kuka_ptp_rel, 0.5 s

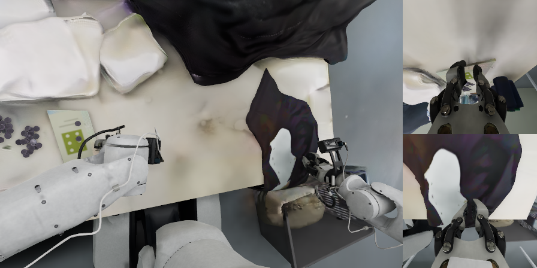R joints -79 10 23 -117 -4 17 4, 214 -433 56, 38 4 -92, 14 -99 1, 8. L joints 46 -44 -8 -109 55 -25 -80, 252 231 35, 1 19 -98, -100 5 0, 15. Camera 309 192 717, -1 -33 -94, 0 -94 33

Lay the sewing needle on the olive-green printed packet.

R: GRIP(6.2)
L: PTP_REL {A1 -2.76, A2 -0.84, A3 4.32, A4 2.17, A5 0.15, A6 1.70, A7 2.78}
L: GRIP(14.5)
